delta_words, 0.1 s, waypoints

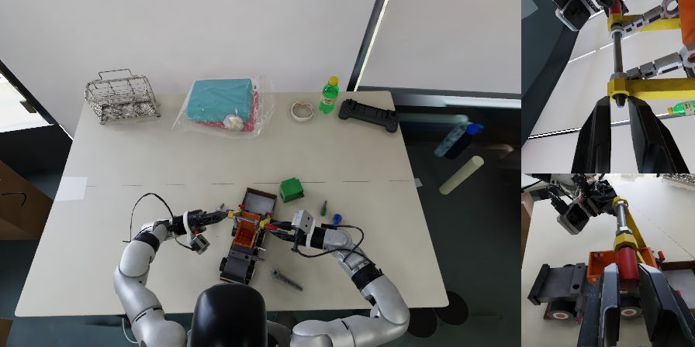R 42 837 292, -92 24 29, 32 7 95, 15. L -94 840 329, 96 -23 15, 14 87 47, 14. Camera 995, 1 88 48, 100 -1 0

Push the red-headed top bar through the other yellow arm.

R left 2 away 1 tipaway 1 close 15 L left 1 down 1 tipaway 0 close 1
